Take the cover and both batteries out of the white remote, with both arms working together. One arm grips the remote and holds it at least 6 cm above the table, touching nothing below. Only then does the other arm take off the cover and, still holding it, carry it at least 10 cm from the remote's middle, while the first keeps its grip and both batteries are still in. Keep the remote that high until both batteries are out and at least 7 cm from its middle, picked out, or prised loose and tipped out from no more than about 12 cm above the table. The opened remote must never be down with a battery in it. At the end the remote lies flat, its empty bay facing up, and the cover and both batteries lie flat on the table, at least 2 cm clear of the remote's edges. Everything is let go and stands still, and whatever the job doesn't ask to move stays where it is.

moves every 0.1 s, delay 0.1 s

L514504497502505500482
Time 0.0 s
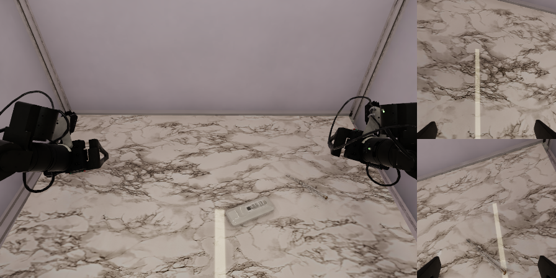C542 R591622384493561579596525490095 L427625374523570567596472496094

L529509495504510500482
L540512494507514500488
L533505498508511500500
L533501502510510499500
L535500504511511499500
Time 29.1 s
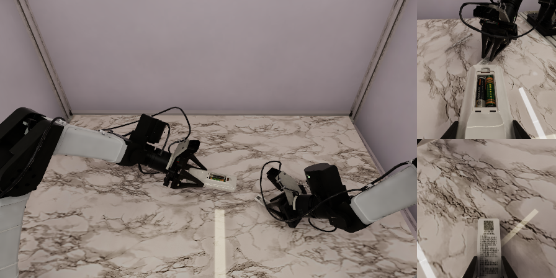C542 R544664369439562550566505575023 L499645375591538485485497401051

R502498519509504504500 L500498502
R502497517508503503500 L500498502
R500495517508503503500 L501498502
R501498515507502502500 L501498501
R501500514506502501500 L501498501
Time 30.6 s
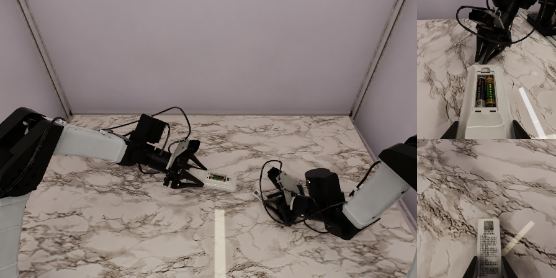C542 R543666373437553556568502574022 L499645375591538485485498401051

R503504502
R503504501
R502504501
R502504501
R502504500
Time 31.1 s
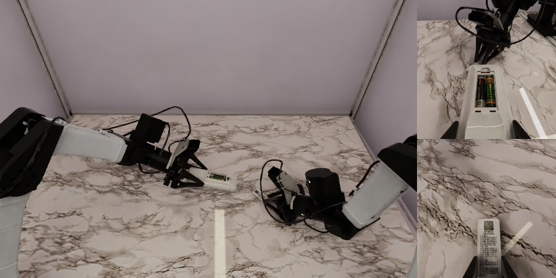C542 R543666374437553557568501573022 L499645376591538485485498401051

R502503499
R502503498
R502503498
R502503498
R501503498
R501503498
R502503498498501499518
R502503498498501499518
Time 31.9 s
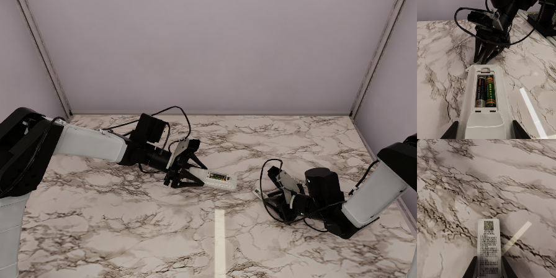C542 R544666375438554558569501573025 L499645376591538485485498401051

R500500498499500500513
R498498499
R498498499
R498498499
R497484499500500502540
R496470499499500502540
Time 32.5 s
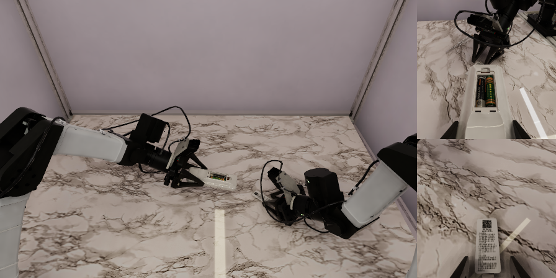C542 R544667374440556557569500572047 L499645376591538485485498401051

R491461499493504502526
R483453503490508504500
R475450508487512505500
R472455505484513506500
R474462500481515505500
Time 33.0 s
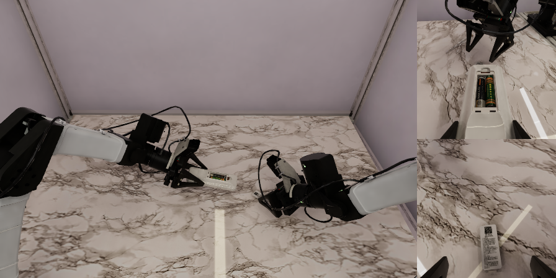C542 R543658374446565554575508565080 L499645376591538485485498401051

R477464499480516505500
R477461499480517505500
R475458501481517506500
R475458501482517506500
R474462499481517506500
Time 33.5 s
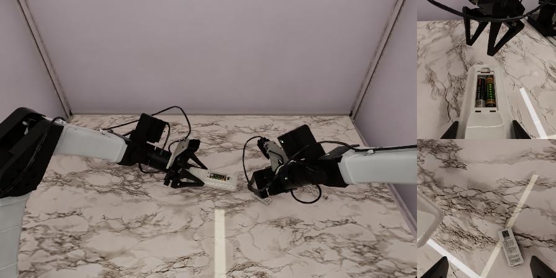C542 R536647375456578544586523545080 L499645376591538485485498401051

R473469497479516505500
R472472496478516505500
R470475496478516505500
R468478496479517505500
R466485494478516506500
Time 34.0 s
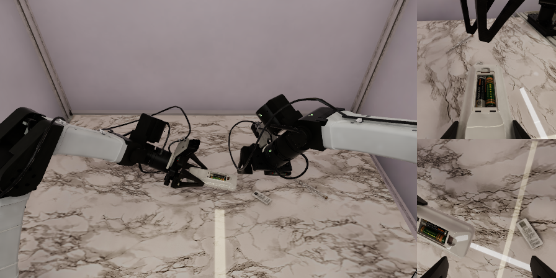C542 R529637375464588531593531519080 L499645376591538485485498401051

R464490492478516506500
R463496492479515507500
R463498493481514507500
R465498493485511508500
R470499495491507508500
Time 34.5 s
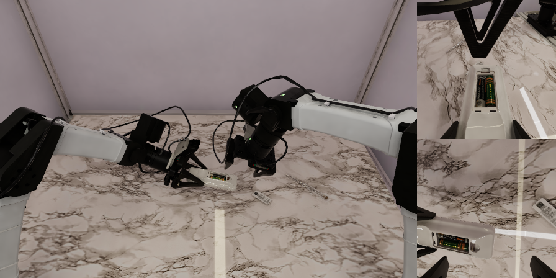C542 R521638375471595515595531491080 L499645376591538485485498401051

R474498497496504508500
R475497499500501508500
R475497502502500509500
R474498503503499509500
R474499504503498509500
